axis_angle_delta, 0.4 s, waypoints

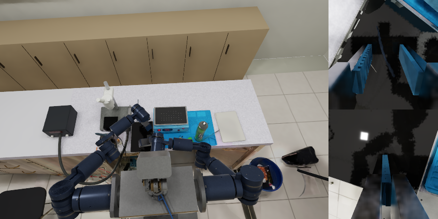R 370 74 29, 18 28 -94, 17 -95 -25, 0. L 523 80 28, 8 -12 -99, -85 -53 0, 29. Camera -101 -34 1313, 51 -2 -86, -7 -100 -2

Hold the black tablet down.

right position: 0.0 0.0 0.0; rotation: 0.38 -0.73 0.57 0.1
left position: -0.1 0.2 -0.3; rotation: 0.95 -0.30 0.13 0.1; gripper: 2.9
